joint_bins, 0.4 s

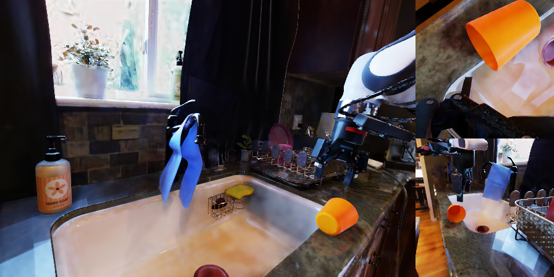R joints 14 -31 -30 -167 -3 139 21, 325 -27 329, 3 23 -97, 53 82 21, 88. Camera 140 574 516, 76 -62 -18, -62 -78 8

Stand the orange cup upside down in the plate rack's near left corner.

133 135 148 131 100 128 120 255
